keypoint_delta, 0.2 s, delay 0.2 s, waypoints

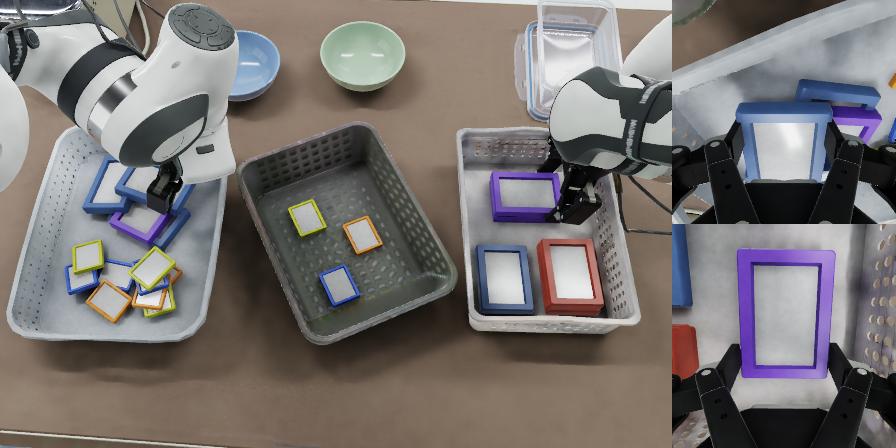R 303 840 508, -22 97 1, 2 -1 100, 77. L -240 824 512, -30 95 2, -34 -8 -94, 66. Camera 858, -1 88 48, 100 1 0

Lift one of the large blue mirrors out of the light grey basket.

R499500499497499494499501502 L501500499504502515494500486
